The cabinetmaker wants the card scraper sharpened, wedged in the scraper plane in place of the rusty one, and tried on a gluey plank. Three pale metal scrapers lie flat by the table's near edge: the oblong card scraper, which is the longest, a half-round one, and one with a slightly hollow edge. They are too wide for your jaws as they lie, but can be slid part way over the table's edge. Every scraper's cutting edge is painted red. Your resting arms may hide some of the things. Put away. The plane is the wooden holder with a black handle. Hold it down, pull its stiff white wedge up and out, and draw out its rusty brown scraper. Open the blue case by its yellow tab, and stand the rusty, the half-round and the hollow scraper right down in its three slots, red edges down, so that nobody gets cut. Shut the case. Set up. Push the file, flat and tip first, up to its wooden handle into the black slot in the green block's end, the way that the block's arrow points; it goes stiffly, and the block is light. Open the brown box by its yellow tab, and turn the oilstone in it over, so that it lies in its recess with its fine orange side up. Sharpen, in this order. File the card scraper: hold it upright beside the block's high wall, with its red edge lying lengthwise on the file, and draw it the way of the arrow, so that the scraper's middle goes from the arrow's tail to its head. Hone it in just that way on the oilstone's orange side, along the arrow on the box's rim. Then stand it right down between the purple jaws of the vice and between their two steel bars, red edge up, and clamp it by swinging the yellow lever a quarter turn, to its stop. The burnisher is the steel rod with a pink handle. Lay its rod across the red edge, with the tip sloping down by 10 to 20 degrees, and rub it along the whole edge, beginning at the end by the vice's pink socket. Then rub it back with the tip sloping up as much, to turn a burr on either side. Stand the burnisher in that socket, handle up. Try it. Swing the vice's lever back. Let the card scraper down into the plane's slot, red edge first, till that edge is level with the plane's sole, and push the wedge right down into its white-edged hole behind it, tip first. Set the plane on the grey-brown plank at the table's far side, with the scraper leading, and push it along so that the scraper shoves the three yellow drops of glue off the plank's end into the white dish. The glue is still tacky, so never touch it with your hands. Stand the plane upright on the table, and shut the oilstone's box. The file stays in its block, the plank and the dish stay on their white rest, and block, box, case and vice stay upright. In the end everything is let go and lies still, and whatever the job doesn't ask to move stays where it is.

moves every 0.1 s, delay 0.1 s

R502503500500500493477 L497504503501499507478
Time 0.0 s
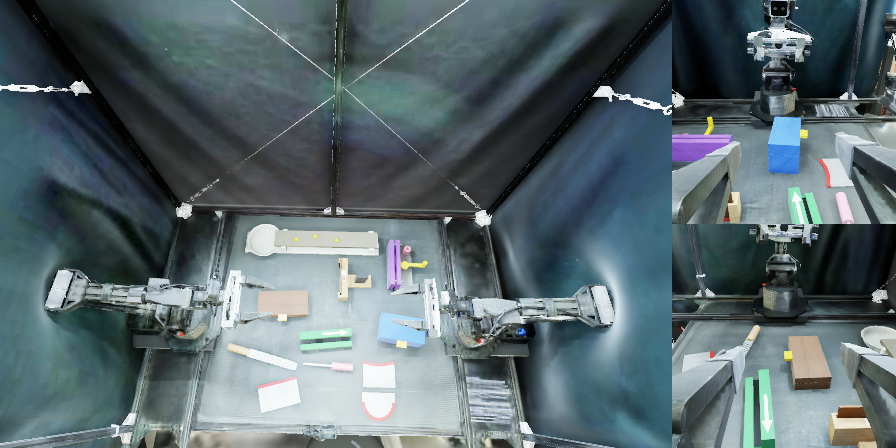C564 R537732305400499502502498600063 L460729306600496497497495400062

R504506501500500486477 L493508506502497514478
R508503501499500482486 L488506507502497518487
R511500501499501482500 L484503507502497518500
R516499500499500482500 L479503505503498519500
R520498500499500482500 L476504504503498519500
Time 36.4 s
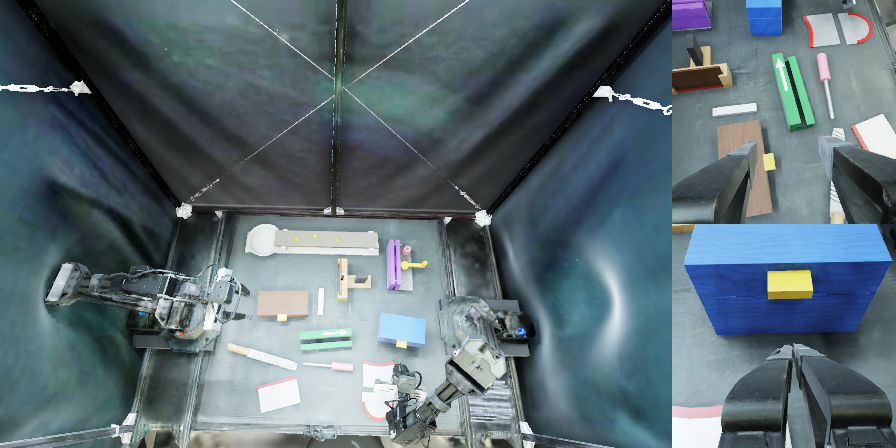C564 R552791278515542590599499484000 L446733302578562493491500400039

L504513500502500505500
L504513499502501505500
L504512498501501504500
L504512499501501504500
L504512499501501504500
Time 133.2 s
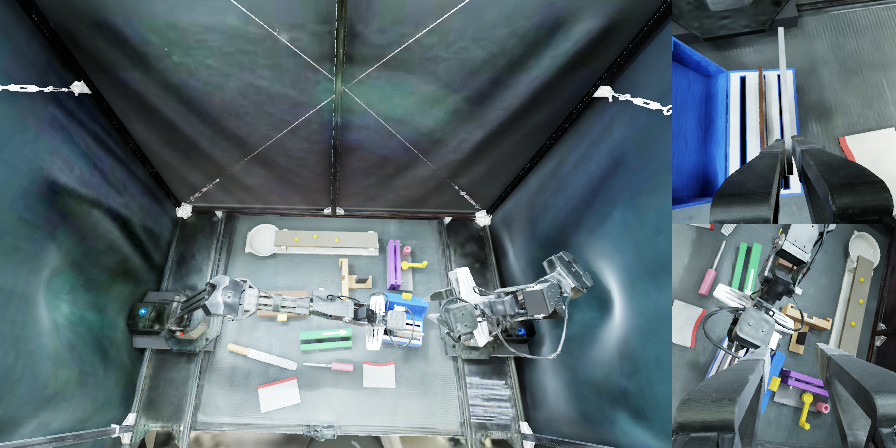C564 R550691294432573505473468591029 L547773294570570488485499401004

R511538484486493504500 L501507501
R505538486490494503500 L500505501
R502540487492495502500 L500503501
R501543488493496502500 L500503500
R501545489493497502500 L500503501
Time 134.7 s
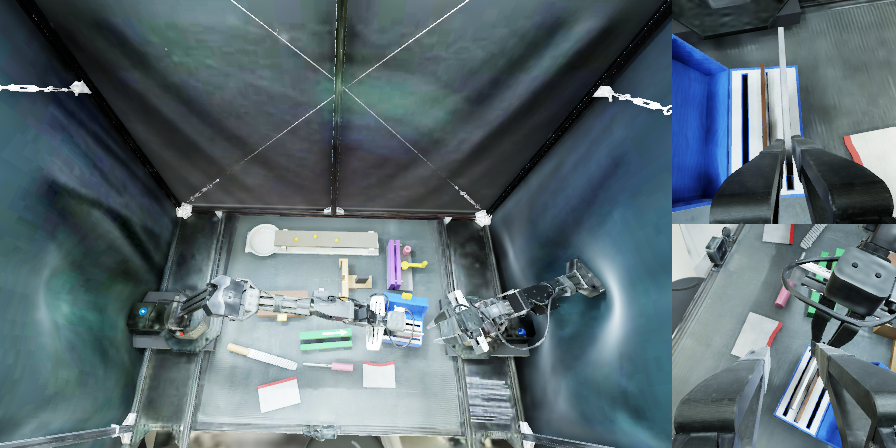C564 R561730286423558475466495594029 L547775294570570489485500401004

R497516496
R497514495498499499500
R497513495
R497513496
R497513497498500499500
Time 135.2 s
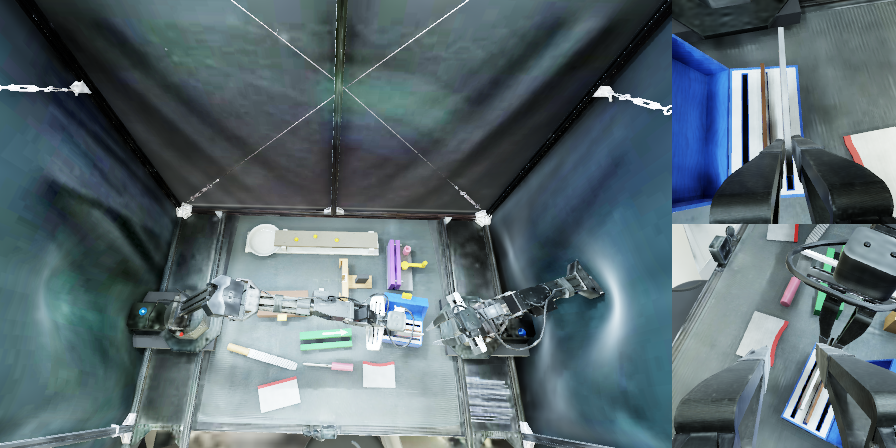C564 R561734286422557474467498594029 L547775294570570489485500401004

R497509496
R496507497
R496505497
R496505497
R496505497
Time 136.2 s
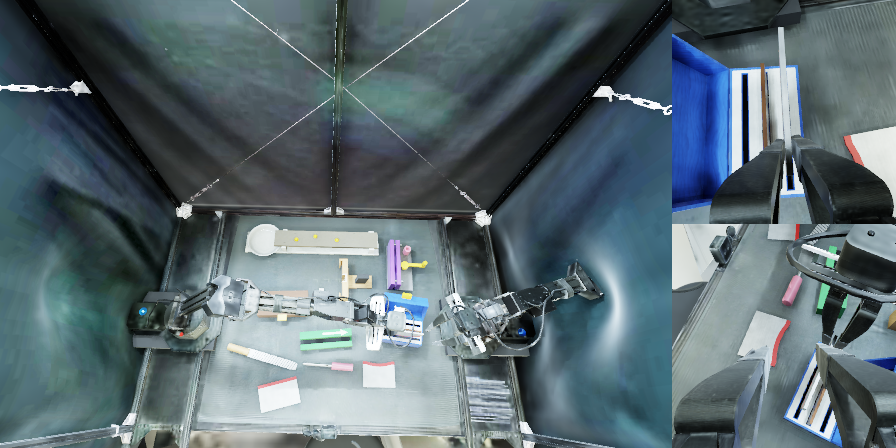C564 R561736286422556473467500594029 L547775294570570489485500401004

R496504497
R496504497
R496504497
R496504496
R496504497
R496504496
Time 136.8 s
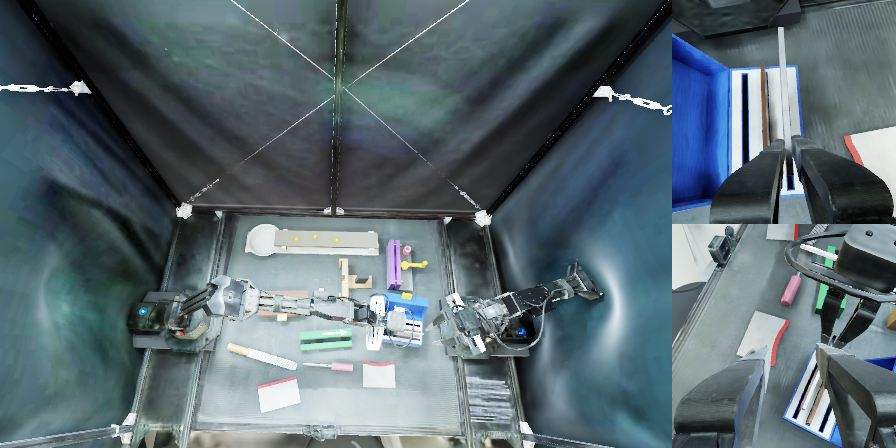C564 R561736286422556473468499595029 L547775294570570489485500401004

R496504497 L500500498
R496504496
R496504497
R496504497
R496504497
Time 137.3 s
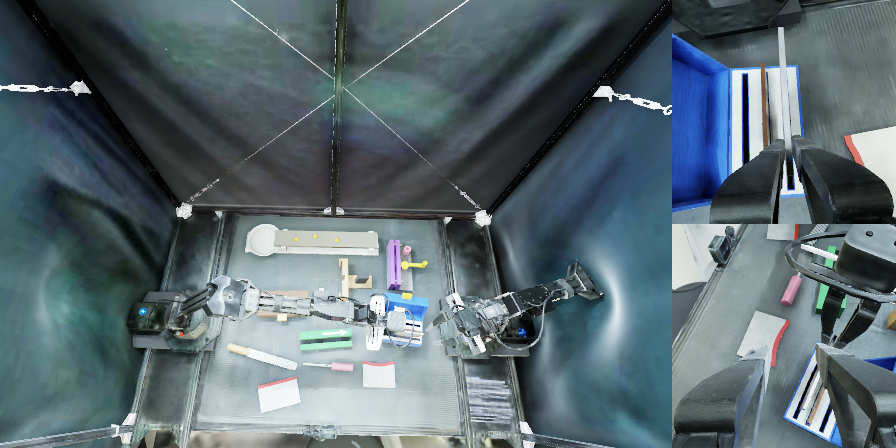C564 R561736286422556473467500595029 L547775294570571489484500401004

R496504496
R496504497
R496504497
R496504496
R496504497
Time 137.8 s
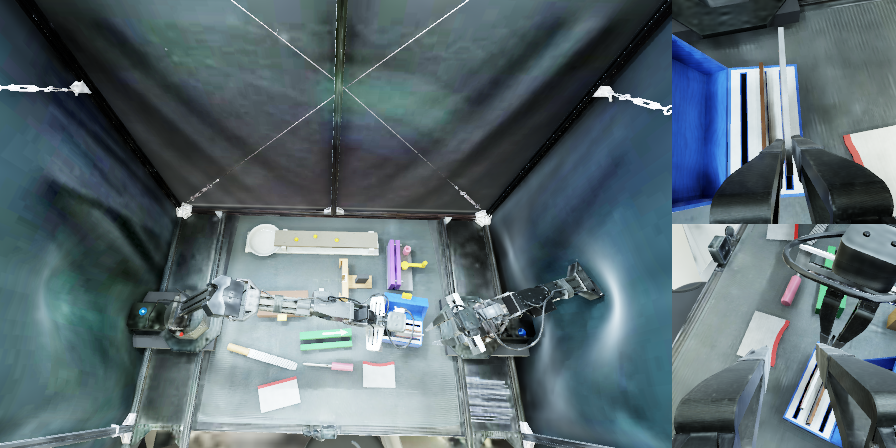C564 R561736286422556473467500595029 L547775294570571489484500401004

R496504496
R496504496
R496504496
R496504496
R496504496
R496504496 L501499500499500499497
R496504497 L501502500
R496504497 L500506500499500501497
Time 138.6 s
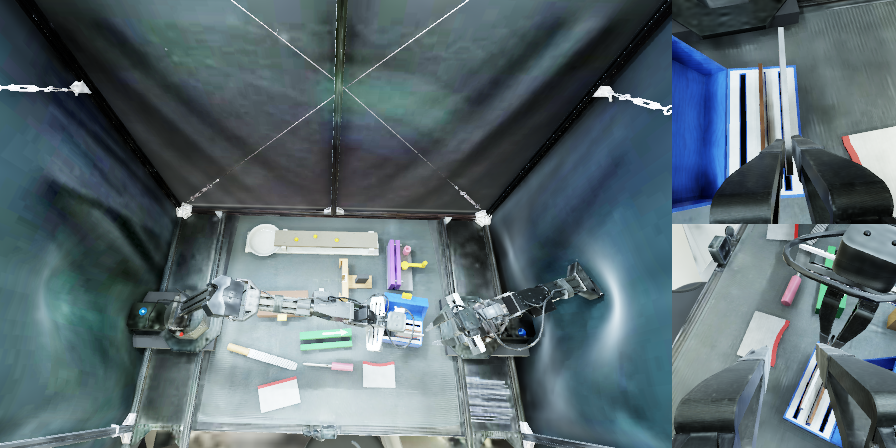C564 R561736286422556473467500595029 L547775294570570489485500401004

R496504497 L499510501
R496504497 L499509502
R496504497 L499508502
R496504497 L499509502501500502497
R496504497 L498510502
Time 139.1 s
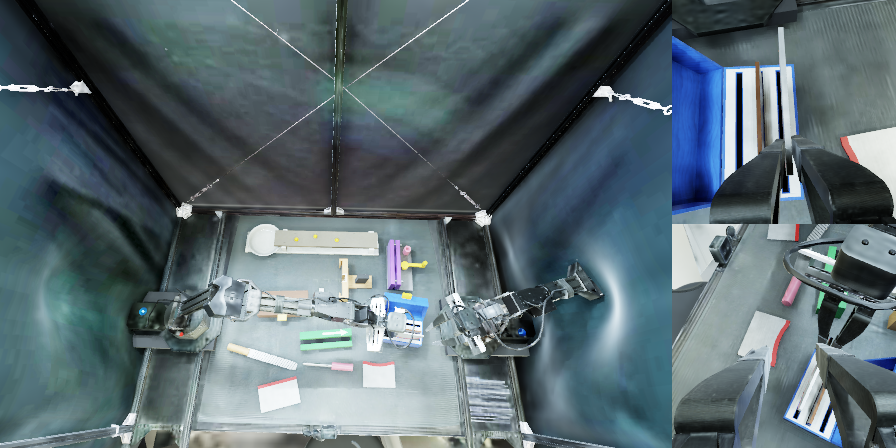C564 R561736286422556473467499594029 L547777293570571488485499401004

R496504496 L498511502
R496504496 L499510502
R496504496 L499510501500500502497
R496504496 L498509501
R496504496 L498505501
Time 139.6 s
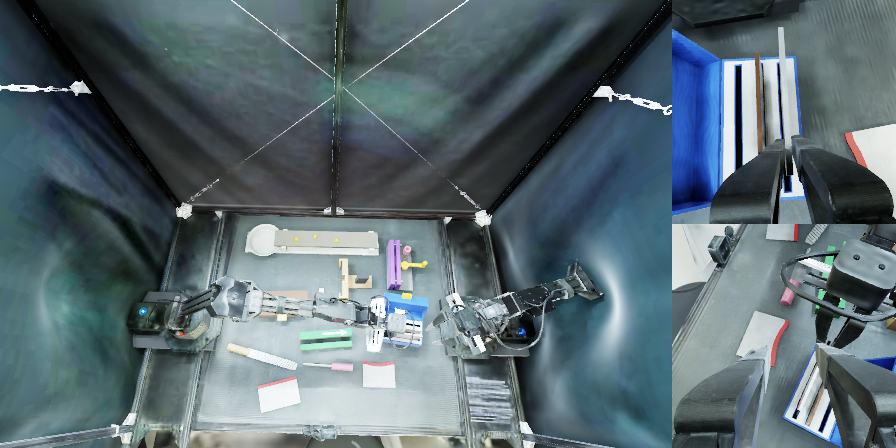C564 R561736286422556474468499595029 L547780294568572489485499401004

R496504496 L499502501
R496504496
R497505497
R498504498
R499502499
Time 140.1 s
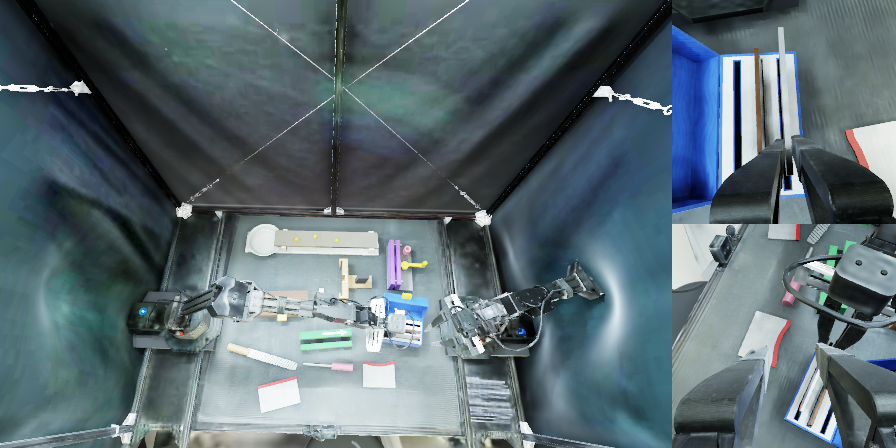C564 R561737285422557473467500594029 L547781294568573489484499401004

hold
hold
hold
hold
L500508501
L499515501500500498497
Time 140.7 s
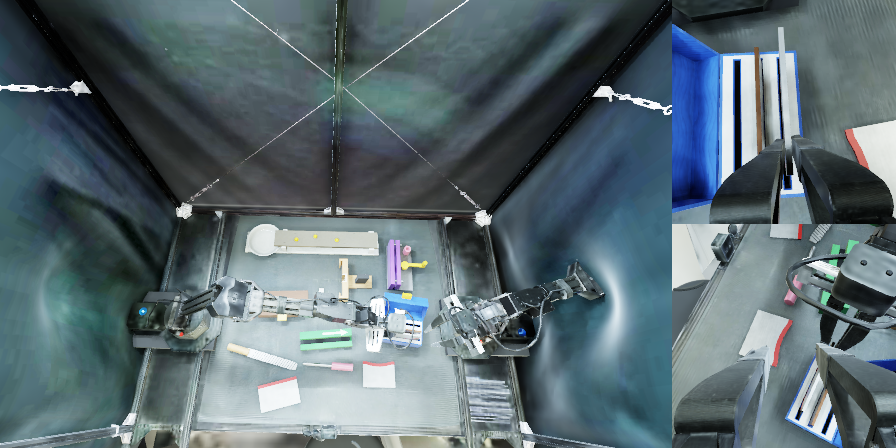C564 R561737285423557472466500594029 L547781294568573489485499401004

L499520501
L498520501
L497518501501500499497
L497512501
L498511500
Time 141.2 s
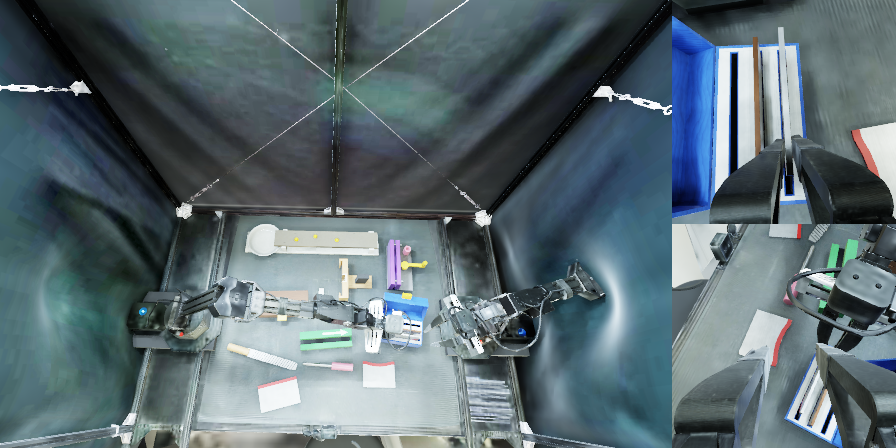C564 R560737285423557473467500594029 L547787294570571489485499401004

L498511500
L497513500
L497513500
L497513500500501500497
L497510500
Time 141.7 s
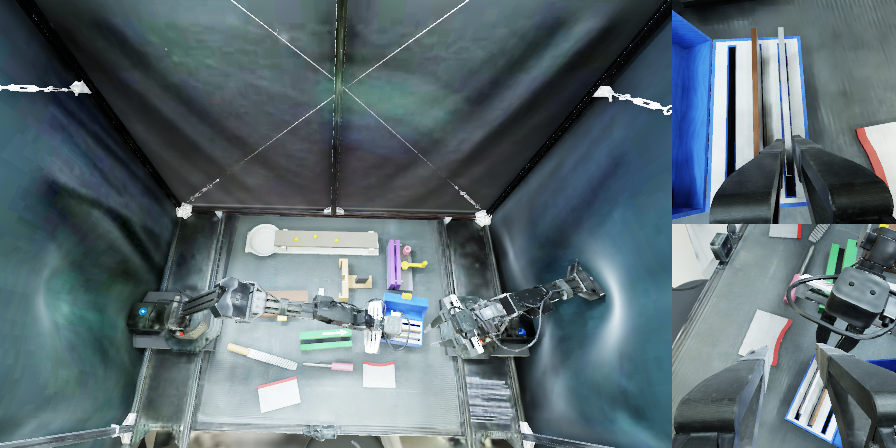C564 R560737285423557473467500594029 L547790294570570489485499401004

L497507501
L497506501
L498504501
L497505500
L497505500
L497506501
L498504500
L498504501
L498504500
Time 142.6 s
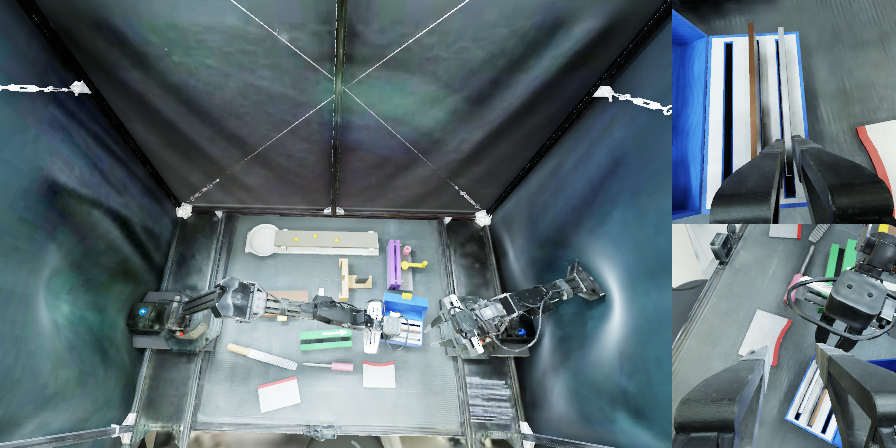C564 R560737285423557473467500594029 L547791294571570488484499401004

L498504501
L498504501
L498504500
L498503501
L499503501
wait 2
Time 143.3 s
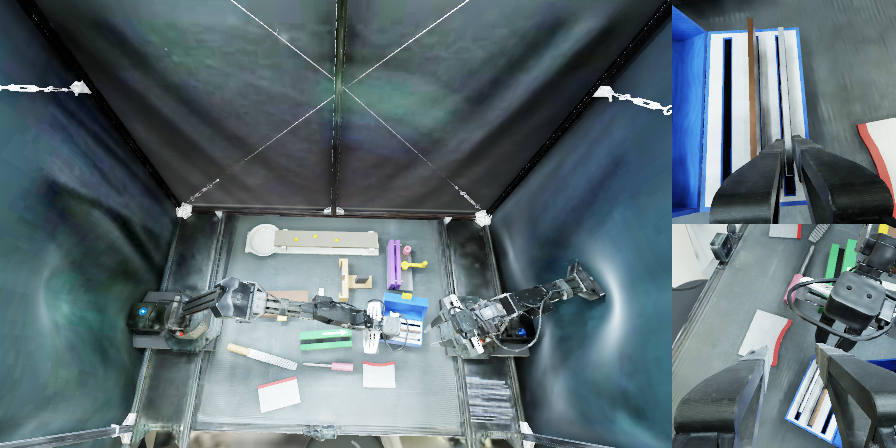C564 R560737285423557473467500594029 L546792294570570488484499401004

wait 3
R500500500500500500525 L499500500501500500515
R500499500500500500525 L499500501501500500515
R500499500500500500515 L499500500500499500512
hold
hold
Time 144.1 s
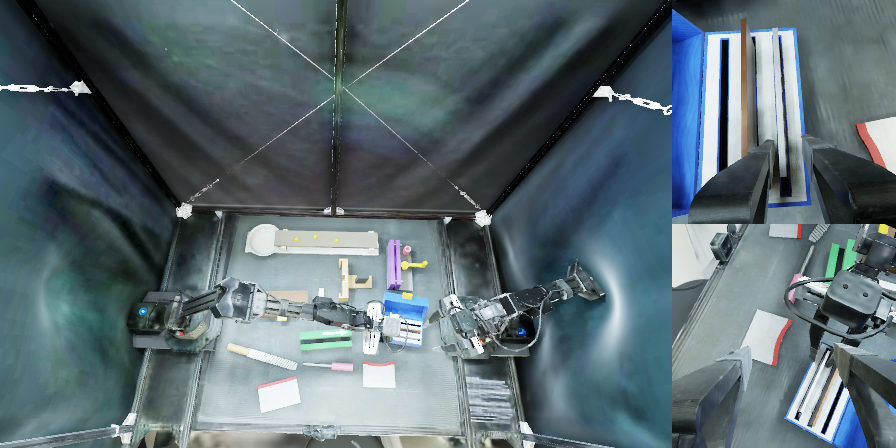C564 R560737285423557473467500594054 L546792293570570489484500401017

hold
hold
hold
hold
L495486502
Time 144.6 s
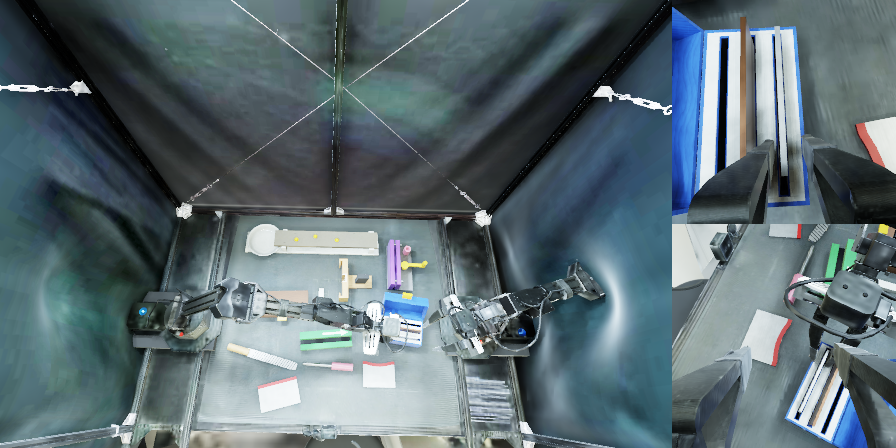C564 R560738285423557473467500594054 L546792293570570489484500401017

L489472503
L486457504
L491461504
R495503498504497499500 L483467504
R490508497508495497500 L472473504
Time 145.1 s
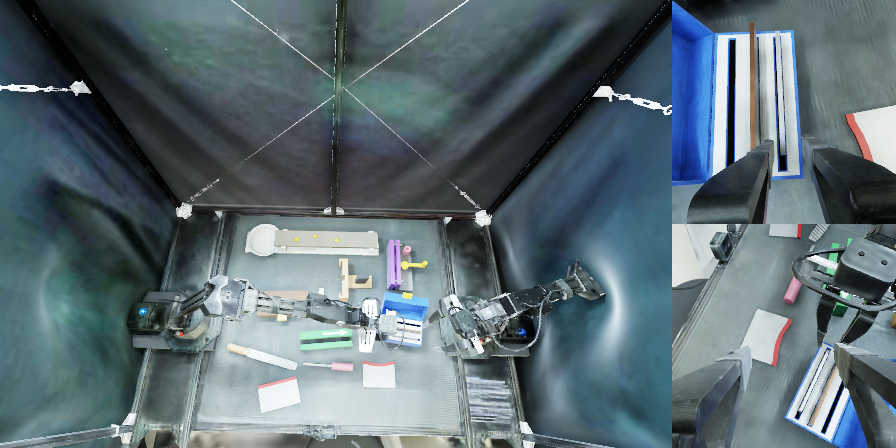C564 R560738285423558473466499594054 L541784294569571489484500401018

R487511496511494495500 L466469504499499497500
R490506497508496497500 L477474503499499496500
R490506496508494497500 L476478504500499497500
R490507495509492497500 L470479504
R488511496510492496500 L465474504
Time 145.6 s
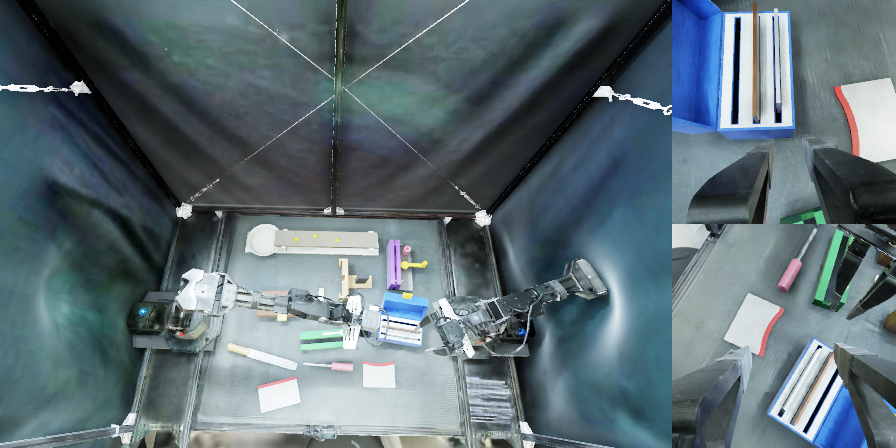C564 R556743284429566475458489590054 L529777295570571489486499401018

R491507498506495497500 L475479503
R491507498506495497500 L474481503500499498500
R489508497508494497500 L469482504
R488511496509493496500 L464478504500499498500
R491507497506494497500 L475483503
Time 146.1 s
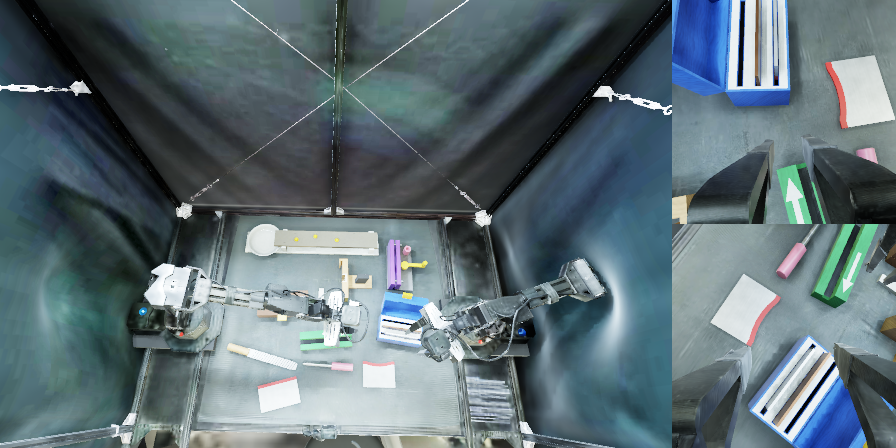C564 R551748283437575478449482584054 L515769297571570490487499401018

R491507496506493497500 L475484503500499498500
R490510496507493497500 L470484504
R489513497508492496500 L464480504501499498500
R492508497506494497500 L474487503
R492507497506493497500 L474488503
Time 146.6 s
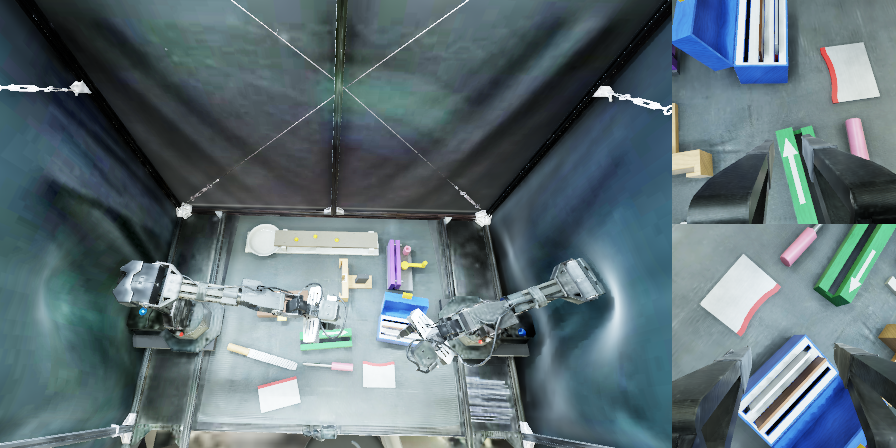C564 R547754281446582481438477575054 L502762298573568491488500401018

R491510496507492497500 L469488502500499500500
R490514496508491496500 L463484503
R493509497505493497500 L474489502
R493508496504493498500 L474490502
R492511496505492497500 L470489502500499501500
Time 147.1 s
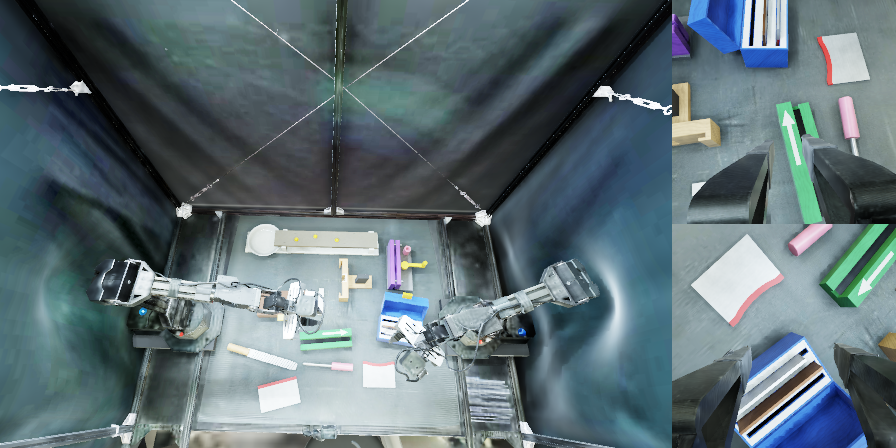C564 R543761281454587484428475565054 L489755300574566492489500401018

R491514496506490496500 L464486504
R494509497505493497500 L474491502
R494509498504493497500 L474492502501499501500
R493512497505492496500 L470491503
R493516497506490495500 L465487503501500500500
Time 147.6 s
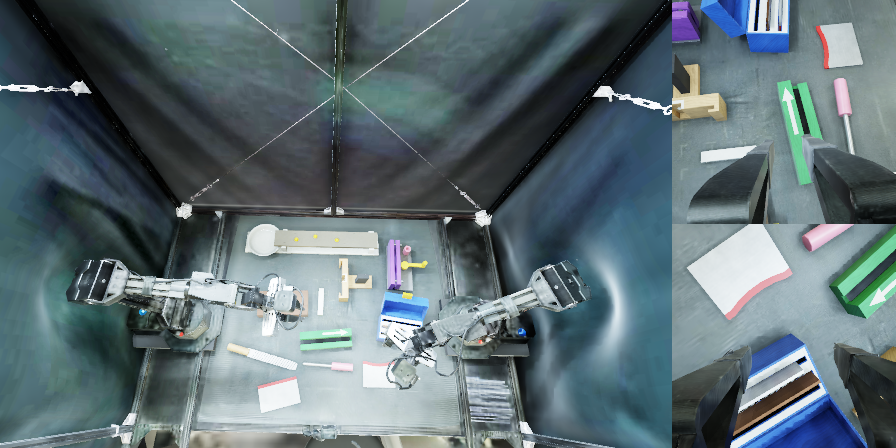C564 R540768280463592487419476553054 L476749301575566494492500400018

R495510498504493497500 L475493501
R496510498504493497500 L475493501
R495513498504491496500 L471492502500499501500
R494517498505489495500 L465489503
R495511498503493497500 L476493501
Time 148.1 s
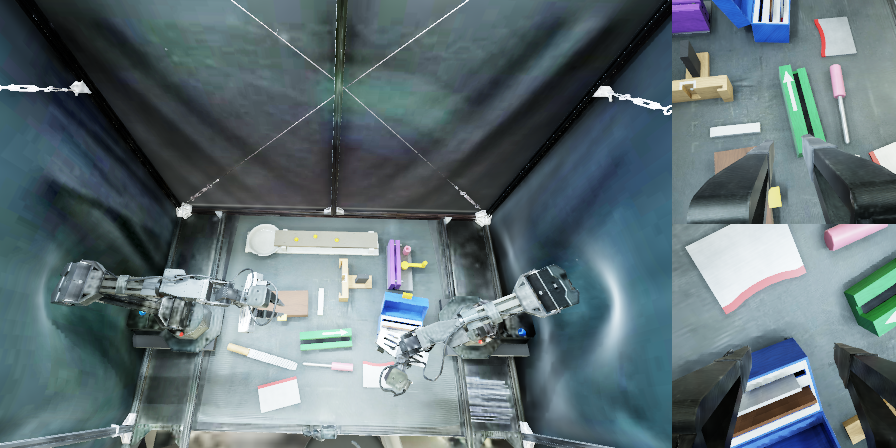C564 R538777279474596490410480540054 L462742303577564495493500400018

R496511498503493497500 L476494502
R496514498504491496500 L472493501500500503500
R496518499504489495500 L466489503501499502500
R496510499503493497500 L477493502
R497514499503492496500 L491501500
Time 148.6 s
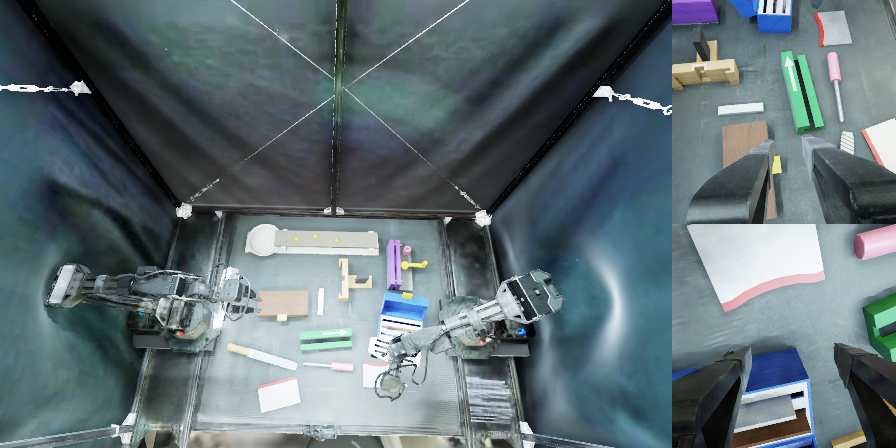C564 R537786278484598493405486526054 L448735304578563496494501400018

R497518499503490495500 L500505499501501503500
R498519499503489494500 L503505498
R498509499502493497500 L503505498
R499506500501495498500 L504506498
R499506500501495498500 L504506498
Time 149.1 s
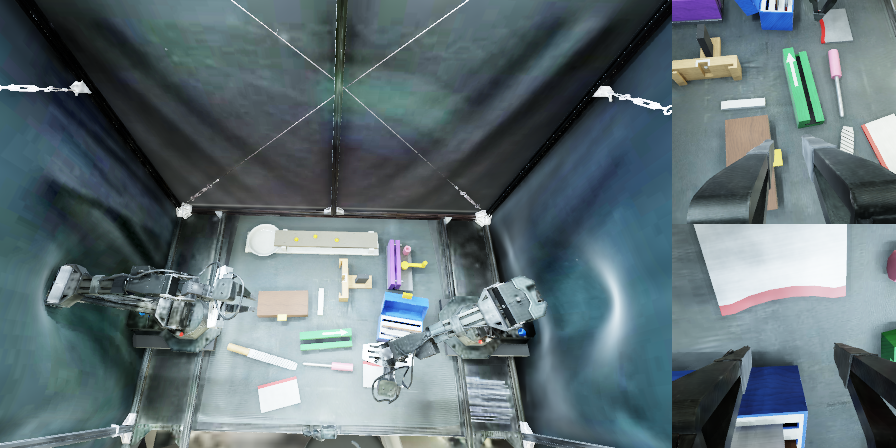C564 R536795278494600497401494513054 L446735304577563496495501400018

R499506500501495498500 L504505498
R499504500501495499500 L504505498
R499503500500496499500 L504505498
R499502500500496500500 L504505498
R499502500500497500500 L504505498
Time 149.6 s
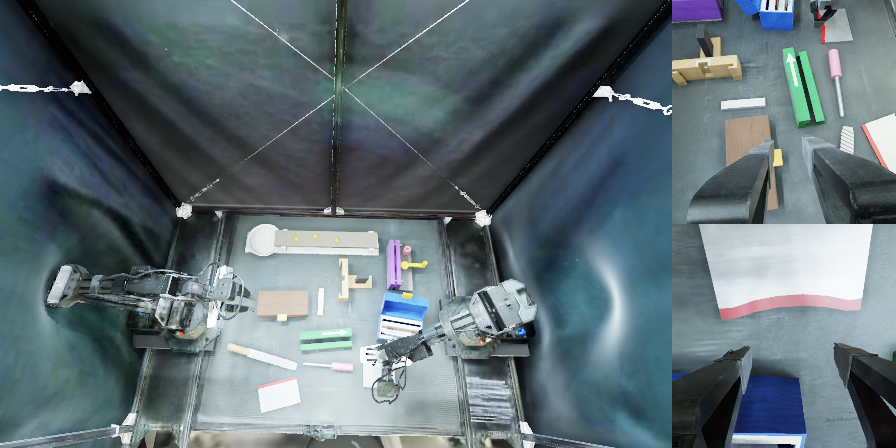C564 R536800278499600498400499506054 L446735304577563496495501400018

R499501499500497499500 L503504499
R498499499 L502502499
R499496499 L502502499
R499494500 L502502499
R498493500 L502501499
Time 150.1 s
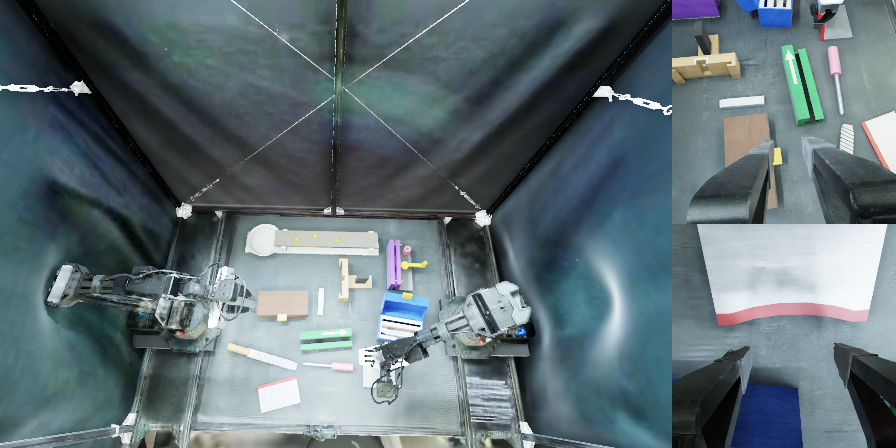C564 R536803278502600499400502503054 L447735304577564496494501400018

R499493500 L502502500
R499493500 L502501500
R499492500 L502501500
R500493500 L502501499
R499493499 L502501499
R500493500 L502501500
R500493500 L502501500
R500493500 L502501500
R500493500 L502501500
R500493500 L502501500
R499498500 L502501500
R499501501 L502501500
R500504501500499502500 L502501500
R501503502 L502501500
R503504502 L502501500
R504505502 L502501500
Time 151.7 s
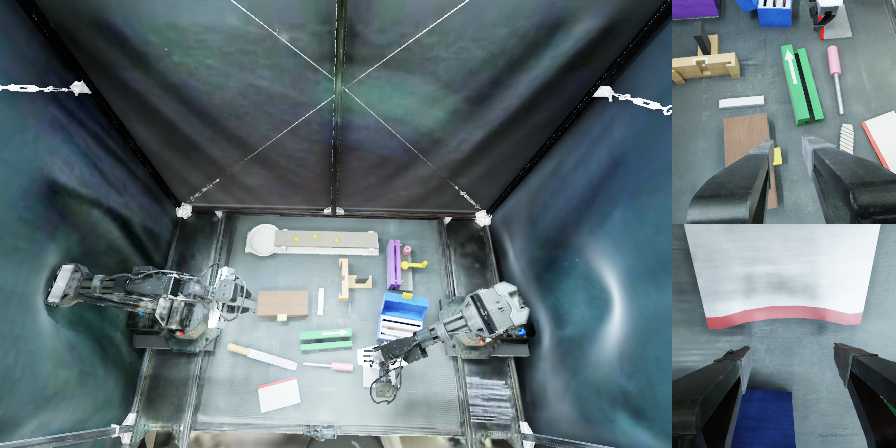C564 R535804278500600499400500503054 L447736304577564496494501400018

R504506502 L502501500
R504506503 L502501500
R503503503 L502501500
R504501503 L502501500
R503499502 L502501500
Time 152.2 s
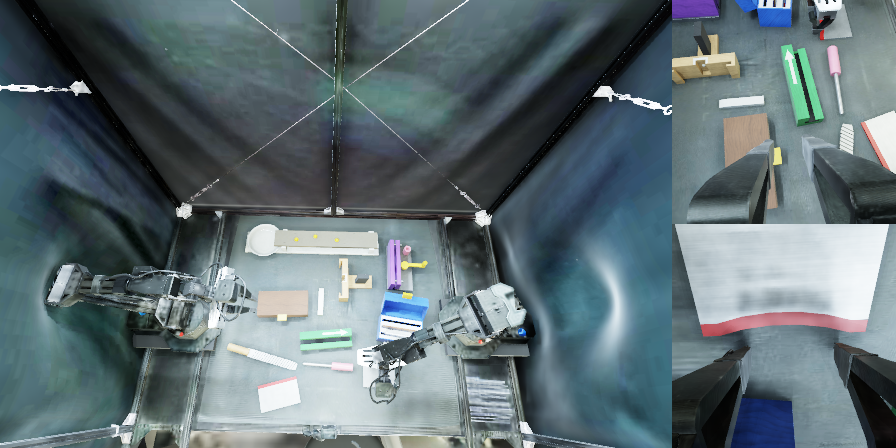C564 R535807279500600499400500502054 L447736304577564496494501400018

R504499502 L502501500
R504499502 L502501500
R504499502 L502501500
R504499502 L502501500
R503498502 L502501500
R504498502
R503498502
R503498502
R503498502
R503498502
R504499498
R503500493
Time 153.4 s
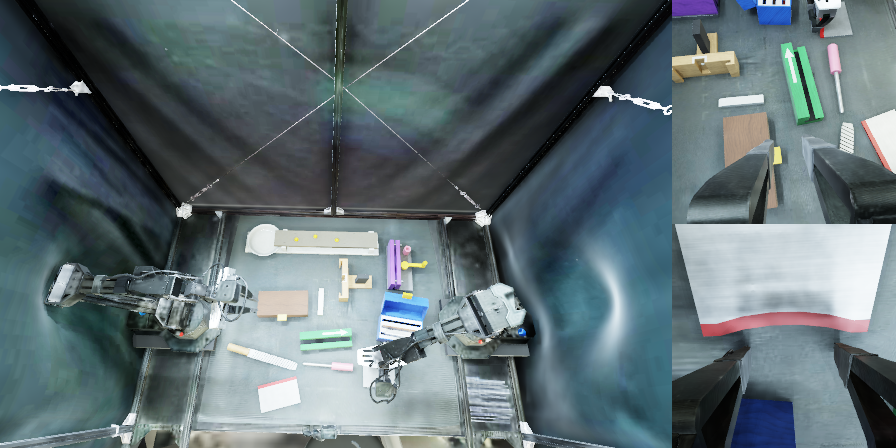C564 R535807279500600499400500502054 L447736304576565496494501400018

R502500484500501500500
R502500477
R499499471499501500500
R498499467499501501500
R496499467499496501500
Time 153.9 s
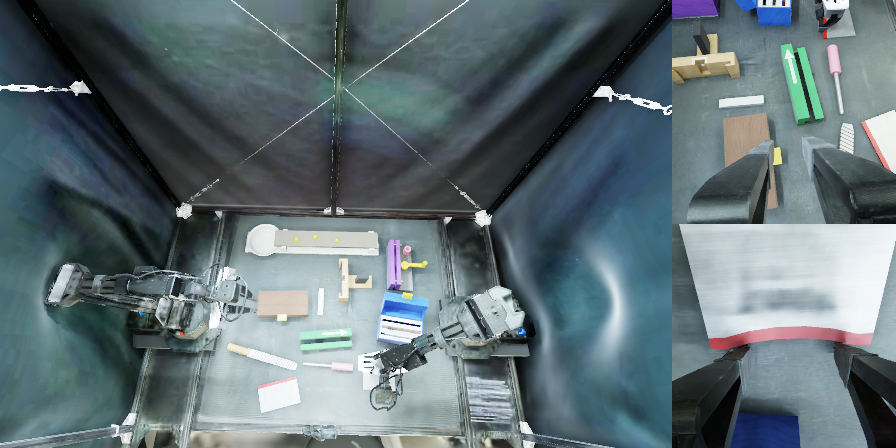C564 R536807273501600499400501505054 L447736304576565496494501400018

R494498467499491501500
R494498468499488501500
R494498467499487501500
R495498467499487500500
R496498466499487500500
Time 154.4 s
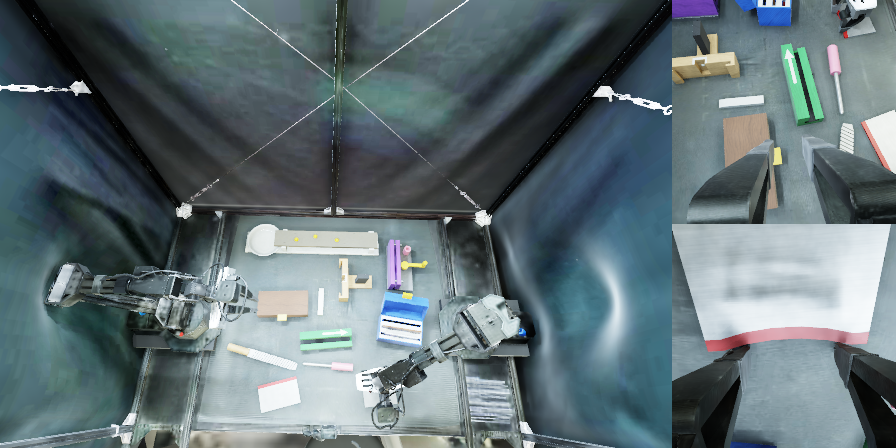C564 R533807262501600499400501492054 L447736304576565496494501400018

R497498466499487501500
R499497466499487501500
R500497466499487501500
R500497467499487501500
R500497476499491501500
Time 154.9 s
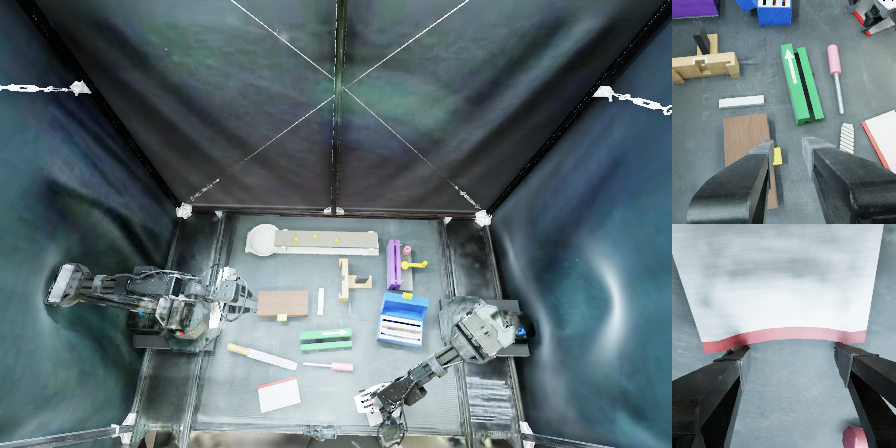C564 R532807250501600500404501473054 L447736304576565496494501400018

R502497479499492500500
R502497479499493500500
R502497482499494501500
R502497482499494501500
R502497483499494501500
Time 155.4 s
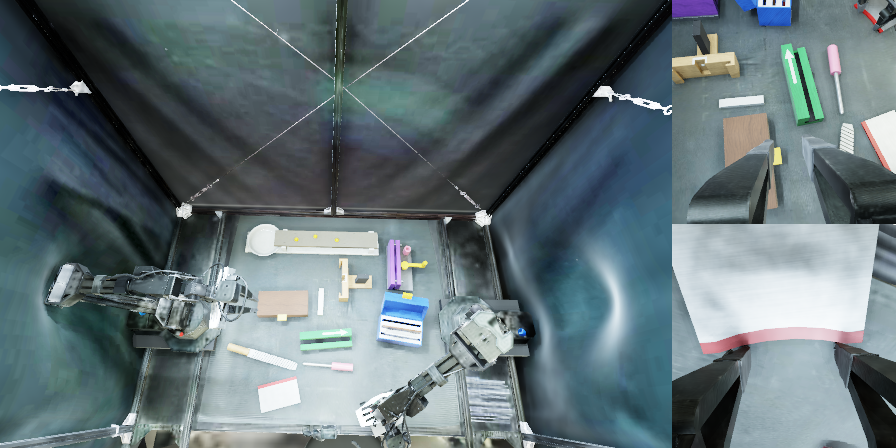C564 R533807244501600500407501464054 L447736304576565496494501400018

R502496483498495501500
R502497486498496501500
R501497486499496501500
R502497485499496501500
R502497484499495501500
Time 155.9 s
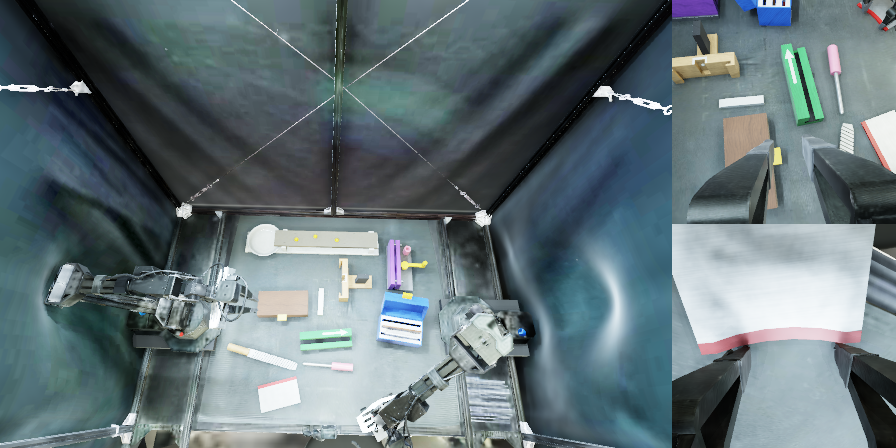C564 R533807241501600500409501459054 L447736304576565496494501400018

R503497484499495501500
R503497487499496500500
R502497490
R502497492
R501496492
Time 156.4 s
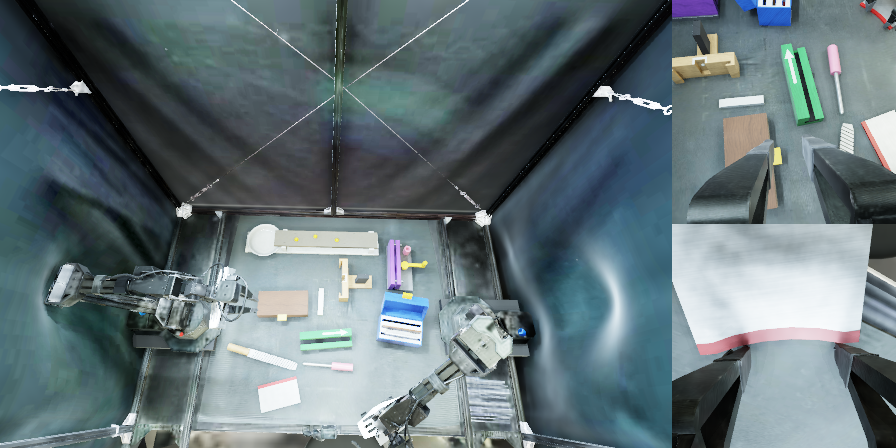C564 R533807239502600500411501455054 L447736304576565496494501400018

R502497492
R501497492
R501497492
R501496492
R502496492
R502496492
R502496492
R502496492
R502496492
R500496494
R499497497
R498497499
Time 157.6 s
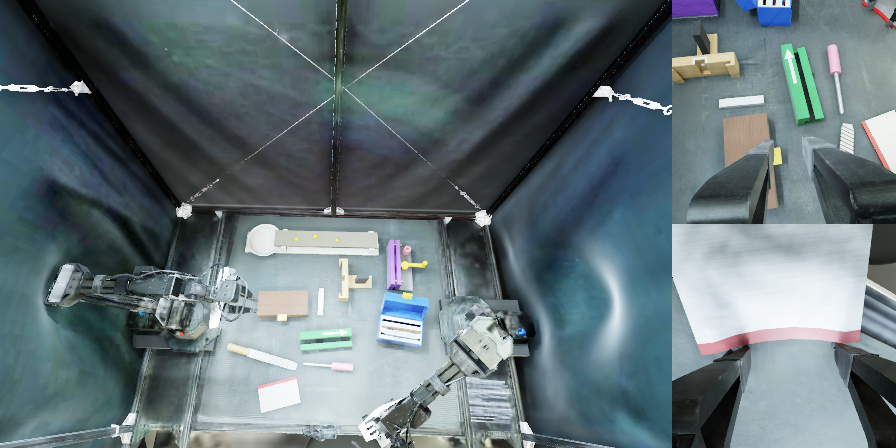C564 R534807237502600500411502454054 L447736304576565496494501400018

R498497499
R499498499
R499498499
R499498499
R499498499
R499498499
R499498499
R499497499
R499498499
R497479504500501501495
R496460509501501501495
R504461515508505502500
R514474518514509503500
R519488519518511505500
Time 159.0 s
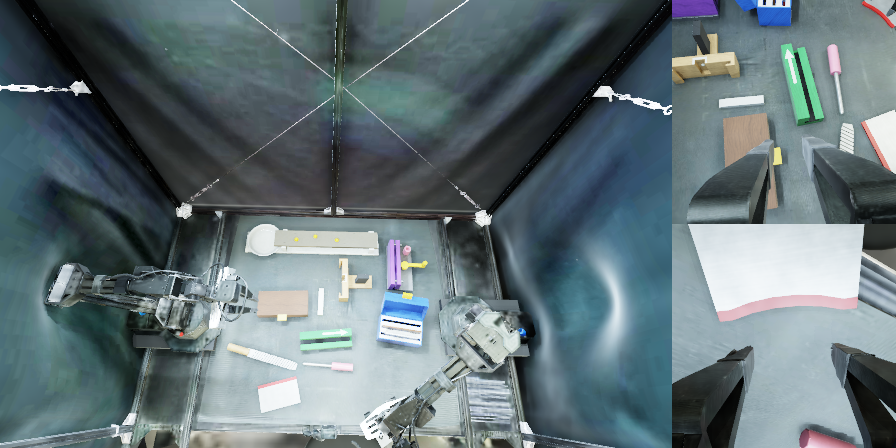C564 R535799240501600506409504458050 L447736304576565496494501400018

R522492516519510506500
R520493519519509508500
R517492520519509510500
R511489517516508515500
R507486513514507518500
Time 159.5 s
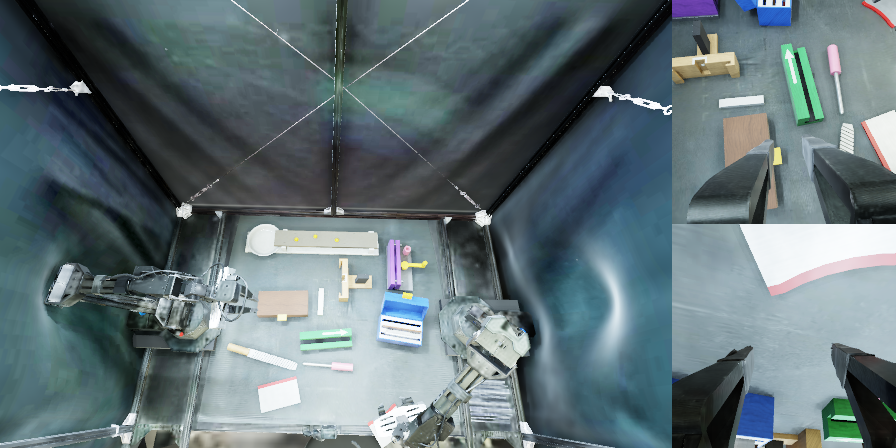C564 R543796246494594533403502475050 L447736304576565496494501400018

R502485508511506520500
R500485506510506520500
R498487503509506521500
R496488500509506522500
R494491497509505522500
